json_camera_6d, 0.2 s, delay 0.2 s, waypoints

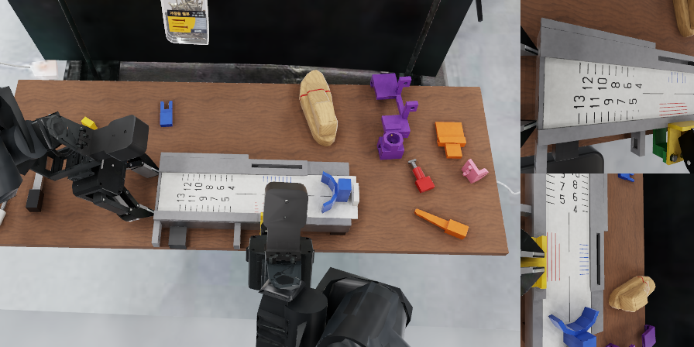R 27 78 814, 2 -37 93, 100 3 -1, 9. L -174 30 886, 57 36 74, -1 90 -43, 62. Camera 936, 0 -42 -91
{"right": {"position": [0.027, 0.078, 0.814], "rotation": [0.026, -0.928, -0.372, 0.999, 0.031, -0.008], "gripper": 0.009}, "left": {"position": [-0.174, 0.030, 0.886], "rotation": [0.824, -0.231, -0.517, -0.014, 0.904, -0.427], "gripper": 0.062}}

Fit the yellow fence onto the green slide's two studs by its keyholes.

{"right": {"position": [0.019, 0.079, 0.814], "rotation": [0.027, -0.929, -0.369, 1.000, 0.030, -0.002], "gripper": 0.000}, "left": {"position": [-0.173, 0.030, 0.886], "rotation": [0.824, -0.230, -0.517, -0.015, 0.905, -0.426], "gripper": 0.062}}
